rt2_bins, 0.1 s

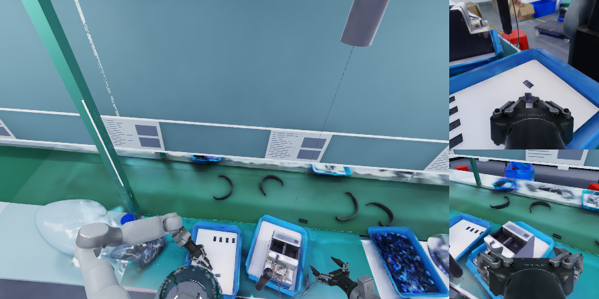R 297 -458 275, 75 32 -58, 39 -92 0, 102. L 314 9 27, -42 -68 -60, -83 56 -6, 13. Camera -80 -56 1272, 70 3 -71, 7 -100 3

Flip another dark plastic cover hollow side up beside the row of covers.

0 128 128 128 128 128 128 0 136 130 129 134 94 118 237
